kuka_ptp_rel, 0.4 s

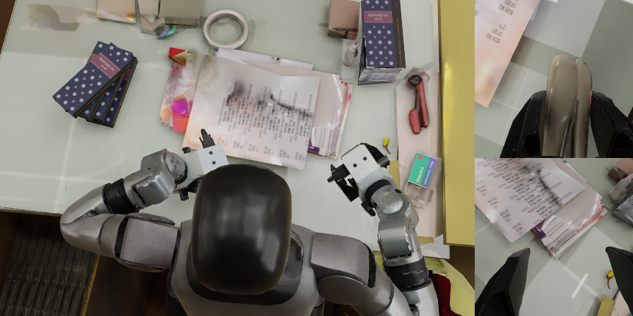R joints 16 -42 -13 -47 18 47 29, 234 -173 133, 71 38 -59, 61 -75 25, 63. L joints -20 50 -33 -49 -3 83 -43, 187 100 60, 20 -35 -92, -93 -37 -7, 32. Camera -145 -7 1166, 32 4 -95, 11 -99 0

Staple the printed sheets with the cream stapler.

R: PTP_REL {A1 -5.26, A2 -10.52, A3 9.32, A4 4.15, A5 -10.84, A6 -16.91, A7 5.39}
R: GRIP(62.0)
L: PTP_REL {A1 12.40, A2 6.46, A3 -3.04, A4 0.99, A5 9.66, A6 -28.96, A7 12.49}
L: GRIP(0.0)
